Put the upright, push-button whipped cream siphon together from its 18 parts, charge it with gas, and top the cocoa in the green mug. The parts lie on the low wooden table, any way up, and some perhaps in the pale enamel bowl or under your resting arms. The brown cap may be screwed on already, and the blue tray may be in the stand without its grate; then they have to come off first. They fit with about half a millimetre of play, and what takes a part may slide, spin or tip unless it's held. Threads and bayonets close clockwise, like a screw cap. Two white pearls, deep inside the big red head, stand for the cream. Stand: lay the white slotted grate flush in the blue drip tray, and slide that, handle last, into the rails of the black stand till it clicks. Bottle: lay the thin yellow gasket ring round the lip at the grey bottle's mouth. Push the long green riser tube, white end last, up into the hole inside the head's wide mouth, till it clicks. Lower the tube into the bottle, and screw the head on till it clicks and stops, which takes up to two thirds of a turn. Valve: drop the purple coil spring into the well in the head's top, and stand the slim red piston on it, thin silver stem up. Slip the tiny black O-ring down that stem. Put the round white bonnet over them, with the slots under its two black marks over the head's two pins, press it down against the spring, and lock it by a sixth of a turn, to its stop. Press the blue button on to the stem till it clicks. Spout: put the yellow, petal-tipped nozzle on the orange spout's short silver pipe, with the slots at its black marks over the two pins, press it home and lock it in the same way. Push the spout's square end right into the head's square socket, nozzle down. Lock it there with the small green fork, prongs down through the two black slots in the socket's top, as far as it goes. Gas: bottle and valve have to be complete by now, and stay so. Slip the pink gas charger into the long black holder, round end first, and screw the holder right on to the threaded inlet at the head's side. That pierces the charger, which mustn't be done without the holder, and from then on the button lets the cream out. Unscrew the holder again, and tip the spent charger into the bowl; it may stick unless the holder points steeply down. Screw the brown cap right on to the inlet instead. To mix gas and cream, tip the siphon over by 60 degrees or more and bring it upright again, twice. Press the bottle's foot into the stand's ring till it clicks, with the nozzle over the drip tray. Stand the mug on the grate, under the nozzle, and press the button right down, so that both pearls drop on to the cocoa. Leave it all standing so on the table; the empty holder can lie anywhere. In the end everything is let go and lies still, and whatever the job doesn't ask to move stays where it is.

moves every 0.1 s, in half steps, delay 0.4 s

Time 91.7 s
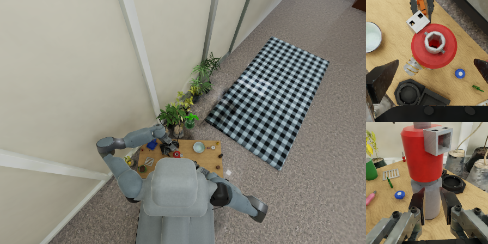C565 R502836316424533557560500580022e611756223 L484816327537586466432499426101e378732312

L478486522489478501500
L479498514489478501500e483482488
L481504506489478501500e485482487
L478516503491478503500
L479520499489478503500
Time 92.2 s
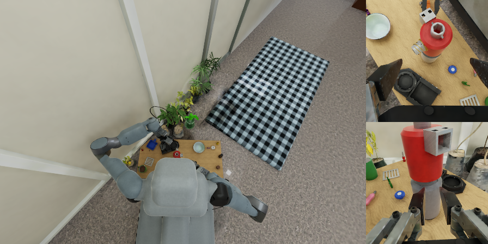C565 R502836316424533557560500580022e611756223 L477807334542583464446492416093e374728309

L484526492489478501500
L484532491492478499500
L487534483494480500500
L490536480494482498500
L492534479495484496500
